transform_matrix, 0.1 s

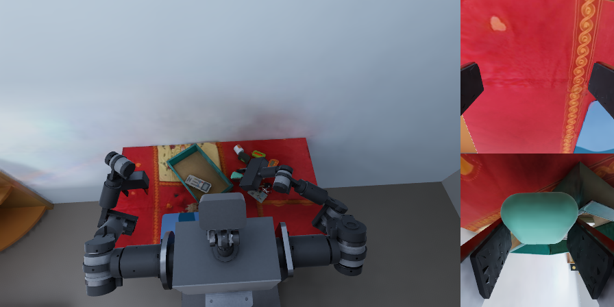R 434 -67 84, 32 64 -70, -89 45 0, 43. L 372 416 91, -2 0 -100, 3 -100 0, 86. Camera -168 -16 1268, 53 -2 -85, -6 -100 -2
right matrix: -0.318 -0.892 0.320 0.434 -0.624 0.451 0.638 -0.067 -0.714 0.004 -0.701 0.084; gripper: 0.043
left matrix: 0.999 0.033 -0.025 0.372 0.033 -0.999 -0.003 0.416 -0.025 0.002 -1.000 0.091; gripper: 0.086

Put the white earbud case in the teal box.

right matrix: -0.348 -0.871 0.346 0.437 -0.616 0.491 0.616 -0.018 -0.706 0.001 -0.708 0.093; gripper: 0.000
